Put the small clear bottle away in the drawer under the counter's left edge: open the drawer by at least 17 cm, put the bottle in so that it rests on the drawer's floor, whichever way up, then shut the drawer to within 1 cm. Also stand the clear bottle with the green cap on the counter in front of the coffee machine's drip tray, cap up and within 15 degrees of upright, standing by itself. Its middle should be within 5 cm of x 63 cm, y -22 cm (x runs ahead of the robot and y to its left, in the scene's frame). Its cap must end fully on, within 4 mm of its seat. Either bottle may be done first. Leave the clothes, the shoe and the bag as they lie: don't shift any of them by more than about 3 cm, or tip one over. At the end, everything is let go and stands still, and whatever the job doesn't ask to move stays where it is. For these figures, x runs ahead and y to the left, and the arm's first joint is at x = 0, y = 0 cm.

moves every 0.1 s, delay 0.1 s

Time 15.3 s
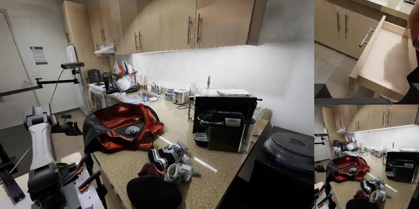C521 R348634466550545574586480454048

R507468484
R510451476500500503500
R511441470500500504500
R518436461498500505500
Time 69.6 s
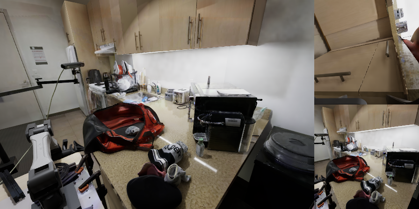C521 R366661443571526566537407496074

R475492506504496506500
R477492506504496505500
R483494506503497504500
R492498504502499503500
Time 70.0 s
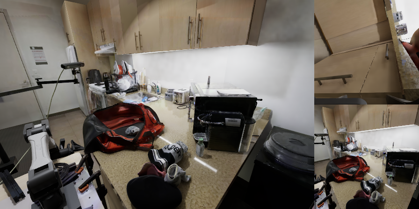C521 R361659444568525569540408495074

R499502503
R502504501
R503504500
R503504499
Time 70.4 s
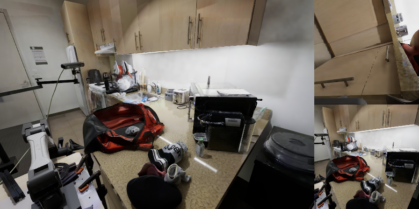C521 R359658445567526570542409494074

R502504499
R502503499
R502503499
R502503498
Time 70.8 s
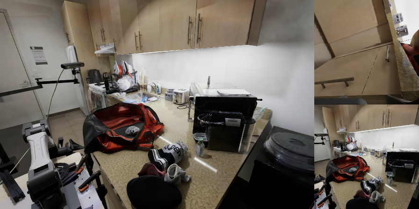C521 R359658445566526570542410494074

R502503498
R502503498
R502503498
R502503498
R502503498
R502503498
R502503498
R502503499
R502503498
R502502499
R502502499
R501503499
R502502498
R501502499
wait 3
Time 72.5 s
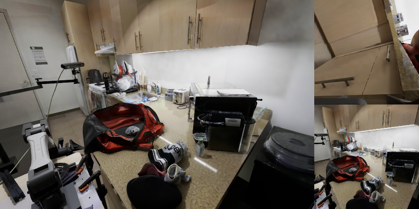C521 R359658445567526570542409494074

hold
hold
hold
hold
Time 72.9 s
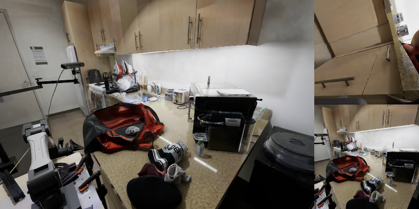C521 R359658444567526570542409494074

done
